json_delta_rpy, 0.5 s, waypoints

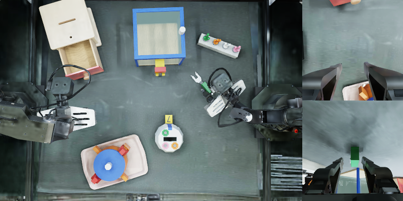R 91 -212 26, 50 41 -76, -65 76 -1, 37. L -13 219 144, 17 0 -99, 5 -100 1, 36. Camera 0 -2 870, 5 0 -100, 1 -100 0

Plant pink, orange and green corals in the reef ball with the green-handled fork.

{"right": {"position": {"x": 0.0, "y": 4.7, "z": 1.0}, "rotation": {"roll": 1.0, "pitch": 0.7, "yaw": -0.8}, "grip": 0.59}, "left": {"position": {"x": -0.8, "y": 0.0, "z": 0.8}, "rotation": {"roll": 0.1, "pitch": 0.0, "yaw": -0.5}}}
